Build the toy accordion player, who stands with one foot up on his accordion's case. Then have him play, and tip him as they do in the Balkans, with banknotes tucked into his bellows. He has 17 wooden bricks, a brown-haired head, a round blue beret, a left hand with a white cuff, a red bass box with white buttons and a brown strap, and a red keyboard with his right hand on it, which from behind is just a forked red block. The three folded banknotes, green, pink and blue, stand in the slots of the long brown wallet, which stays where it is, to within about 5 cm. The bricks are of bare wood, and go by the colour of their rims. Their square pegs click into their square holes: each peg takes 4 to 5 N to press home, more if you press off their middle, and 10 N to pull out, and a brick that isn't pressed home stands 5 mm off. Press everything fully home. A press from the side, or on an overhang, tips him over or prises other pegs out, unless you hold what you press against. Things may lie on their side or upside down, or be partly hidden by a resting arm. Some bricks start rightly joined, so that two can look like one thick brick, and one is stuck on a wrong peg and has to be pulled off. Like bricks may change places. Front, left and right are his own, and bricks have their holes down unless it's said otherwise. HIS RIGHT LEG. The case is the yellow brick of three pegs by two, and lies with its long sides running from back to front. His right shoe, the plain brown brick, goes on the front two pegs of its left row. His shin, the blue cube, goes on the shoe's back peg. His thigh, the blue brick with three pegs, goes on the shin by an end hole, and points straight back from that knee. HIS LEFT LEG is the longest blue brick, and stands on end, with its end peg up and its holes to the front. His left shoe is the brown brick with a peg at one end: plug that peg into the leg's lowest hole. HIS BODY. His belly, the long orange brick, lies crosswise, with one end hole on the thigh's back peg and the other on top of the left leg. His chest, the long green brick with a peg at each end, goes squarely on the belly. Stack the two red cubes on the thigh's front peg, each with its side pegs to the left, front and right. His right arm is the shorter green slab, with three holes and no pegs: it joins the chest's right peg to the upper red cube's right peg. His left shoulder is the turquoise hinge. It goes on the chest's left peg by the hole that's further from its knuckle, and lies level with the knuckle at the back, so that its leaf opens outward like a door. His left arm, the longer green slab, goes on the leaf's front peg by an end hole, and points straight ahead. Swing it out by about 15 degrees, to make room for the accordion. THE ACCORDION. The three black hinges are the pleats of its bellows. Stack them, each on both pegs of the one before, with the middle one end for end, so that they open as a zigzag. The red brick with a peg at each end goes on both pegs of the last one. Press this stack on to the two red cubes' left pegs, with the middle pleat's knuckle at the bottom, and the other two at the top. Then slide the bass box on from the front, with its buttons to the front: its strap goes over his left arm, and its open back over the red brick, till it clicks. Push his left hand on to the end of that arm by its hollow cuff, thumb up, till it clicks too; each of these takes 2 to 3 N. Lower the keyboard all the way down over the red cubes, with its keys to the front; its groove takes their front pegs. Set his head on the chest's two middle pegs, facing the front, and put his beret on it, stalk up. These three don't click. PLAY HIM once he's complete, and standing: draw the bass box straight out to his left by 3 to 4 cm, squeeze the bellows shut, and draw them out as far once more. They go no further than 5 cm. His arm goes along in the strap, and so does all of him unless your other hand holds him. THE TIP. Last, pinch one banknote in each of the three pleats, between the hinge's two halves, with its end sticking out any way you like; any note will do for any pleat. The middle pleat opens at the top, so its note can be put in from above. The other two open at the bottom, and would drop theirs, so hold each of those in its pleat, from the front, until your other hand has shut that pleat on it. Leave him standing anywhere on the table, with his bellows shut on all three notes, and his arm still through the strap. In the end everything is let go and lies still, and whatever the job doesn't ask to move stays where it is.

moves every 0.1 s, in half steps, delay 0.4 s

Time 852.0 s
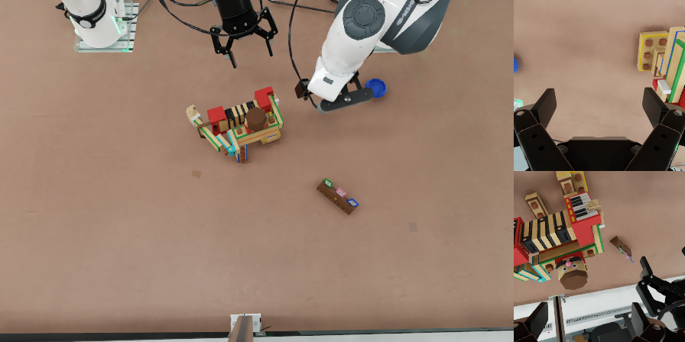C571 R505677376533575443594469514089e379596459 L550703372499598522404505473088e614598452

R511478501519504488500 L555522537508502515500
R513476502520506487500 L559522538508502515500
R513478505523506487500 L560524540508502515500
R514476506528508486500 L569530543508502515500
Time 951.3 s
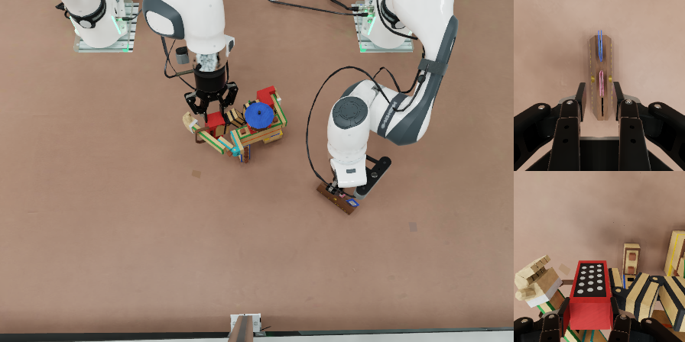C571 R476716360498595470593513535045e393602449 L567739315519597483433501426030e601618420

L507522493
L508518490
L508516490
L509516489
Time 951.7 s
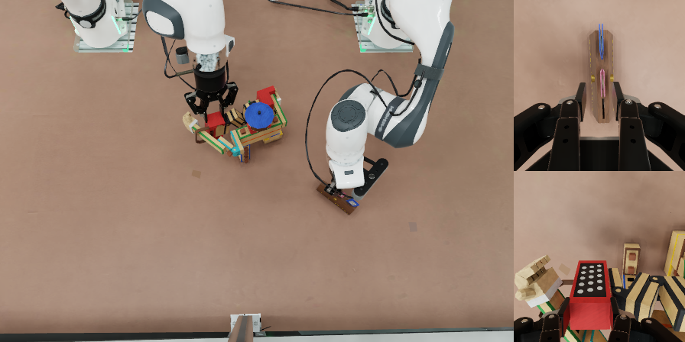C571 R476716360498595470593513535045e393602449 L567744316519597484433501426030e601619418

L509514489
L509510489
L508504490
L505500490
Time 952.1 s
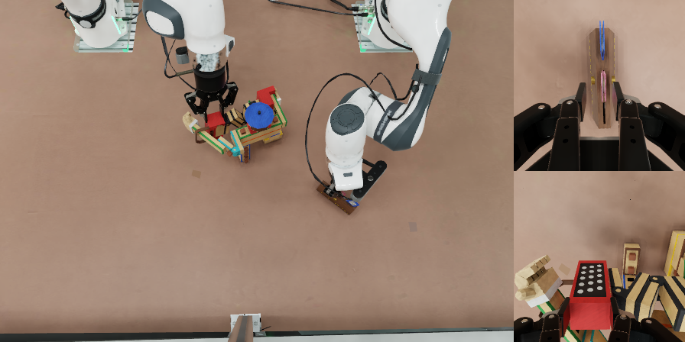C571 R476716360498595470593513535045e393602449 L568747316519597484433501426030e600620417

L505498490
L505498490
L505498490
L505498490
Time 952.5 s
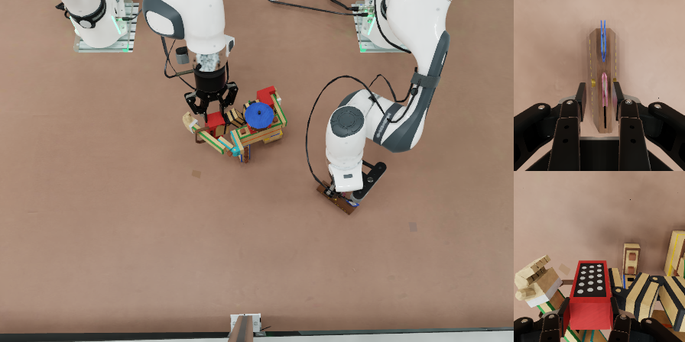C571 R476716360498595470593513535045e393602449 L568749316519597484433501426030e600621417

L505498490
L503498492
L502498493
L500500494
L502500496
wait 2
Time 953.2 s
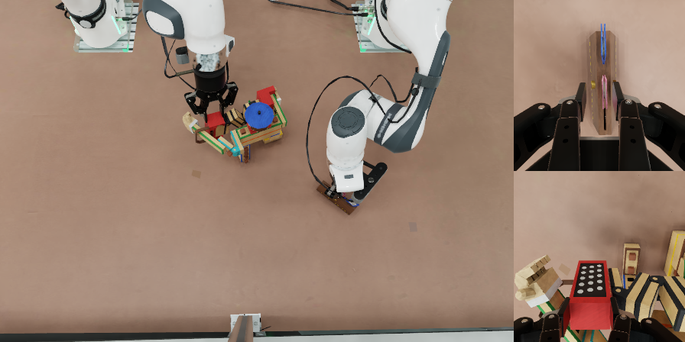C571 R476716360498595470593513535045e393602449 L568749315519597484433500426030e600621417

hold
L501500499500502497470
L501500499500502497470
L503500500500500497470
L501500501501500499486
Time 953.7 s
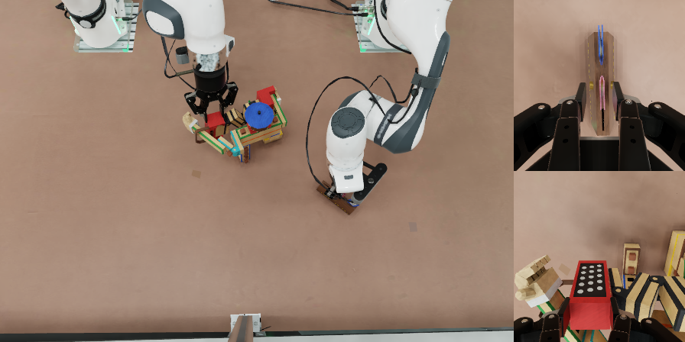C571 R476716360498595470593513535045e393602449 L568749315519597484433500426030e600621416

hold
hold
hold
hold
